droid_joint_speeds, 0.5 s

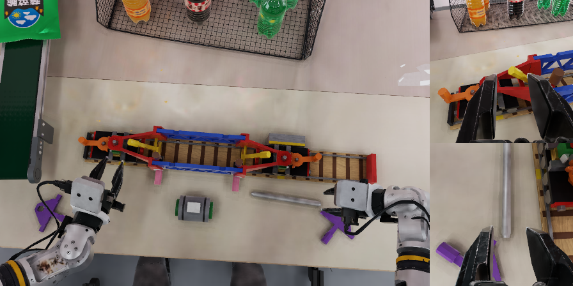R joints -21 -78 27 26 33 -21 82, 235 -259 60, 7 62 -78, 99 -11 0, 28. L joints -33 99 -75 -45 -67 -27 40, 282 171 138, 94 -21 -27, -23 -97 -6, 26. Camera 139 -29 850, 26 1 -97, 3 -100 0

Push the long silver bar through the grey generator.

[-0.02, 0.04, 0.02, 0.03, -0.03, -0.02, -0.01, 0.66, 0.00, 0.00, 0.00, 0.00, 0.00, 0.00, 0.00, 0.68]
